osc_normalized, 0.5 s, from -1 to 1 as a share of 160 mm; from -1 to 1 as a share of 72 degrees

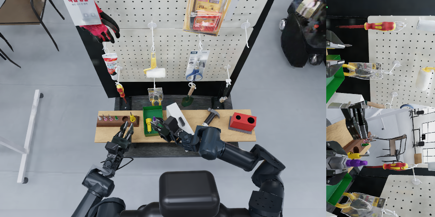R 446 103 305, 61 70 -36, 75 -66 1, 20. L 445 233 271, 94 -34 0, -34 -94 3, 22. Camera 15 48 1322, 44 1 -90, -1 -100 -2

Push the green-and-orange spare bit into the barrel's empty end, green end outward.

[-0.032, -0.002, 0.004, 0.000, 0.000, 0.000, 1.00, 0.050, 0.290, -0.209, 0.015, -0.004, 0.142, 0.60]
